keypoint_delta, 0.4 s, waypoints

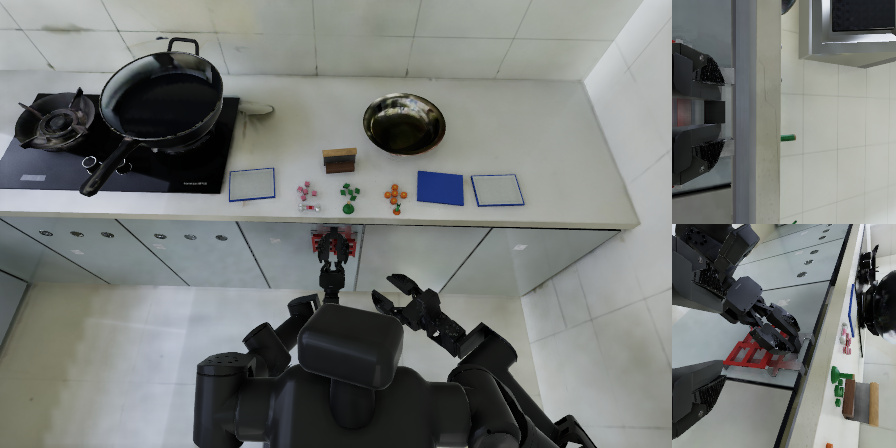R 133 1029 341, -63 38 68, 73 0 68, 50. L -8 1050 506, 4 -53 85, 100 0 -4, 24. Camera 961, 0 88 47, 100 0 0

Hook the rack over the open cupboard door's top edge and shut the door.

R495505503499500501505492507 L501500502518500500478500501
